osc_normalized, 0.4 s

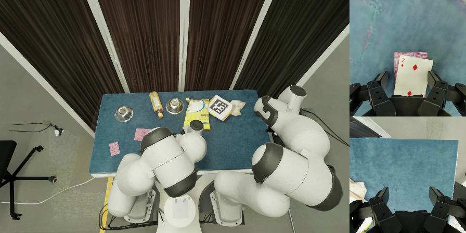R 366 -466 210, 1 0 -100, -100 -7 -1, 68. L 281 -55 14, -2 0 -100, 48 -88 -1, 68. Camera -133 39 1189, 48 2 -88, 3 -100 0

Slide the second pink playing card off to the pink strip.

[-0.001, 0.002, 0.001, 0.000, 0.000, 0.000, -0.59, -0.003, -0.001, -0.004, 0.000, 0.000, 0.000, -0.59]
